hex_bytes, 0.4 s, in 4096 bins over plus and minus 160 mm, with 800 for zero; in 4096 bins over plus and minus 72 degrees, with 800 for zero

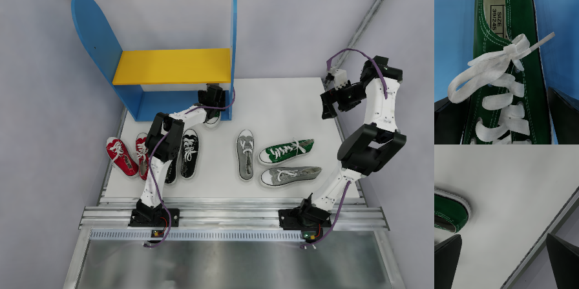R 459 671 506, -24 89 39, 87 1 50, 86. L -47 810 670, -1 53 85, 100 2 -1, 79. Camera 859, -2 88 47, 100 3 0

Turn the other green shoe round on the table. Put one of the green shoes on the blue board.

87380481777C8248800009968137527FB8FD7F1000
